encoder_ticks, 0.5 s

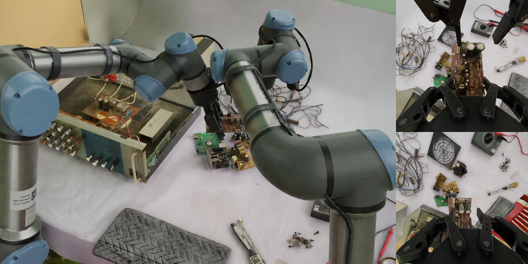R joints -52 -111 -75 -83 100 98, 559 -73 264, -9 15 -98, -87 -50 0, 60. L joints -109 -105 -98 -50 75 39, 538 4 205, 18 -34 -92, -88 -47 0, 78. Camera -581 -507 1307, 65 34 -68, 46 -89 0
1458,791,1189,1109,3186,3158,60,805,856,935,1475,2900,2496,78

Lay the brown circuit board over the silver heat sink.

1405,894,1196,989,3187,3104,87,805,856,935,1475,2900,2496,38
